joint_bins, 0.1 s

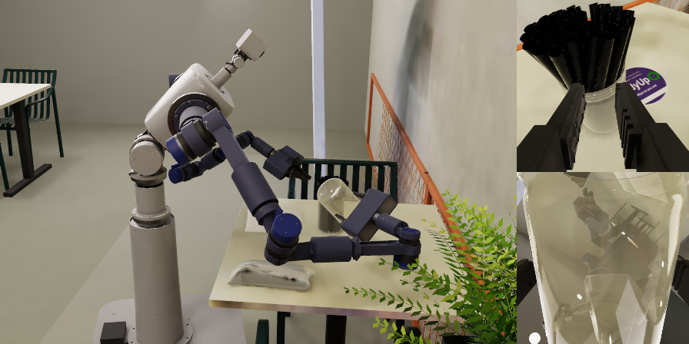R joints -11 41 59 -70 138 104 42, 578 -351 248, -30 95 -12, -67 -30 -68, 80. L joints 41 94 -38 -118 14 59 -4, 535 49 189, 71 -57 -42, -67 -73 -13, 17. Base. Camera 124 -1830 912, 12 93 -34, 99 -12 0

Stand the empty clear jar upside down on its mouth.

127 128 129 126 128 127 127 236 127 128 127 127 126 129 128 53 128 128 128
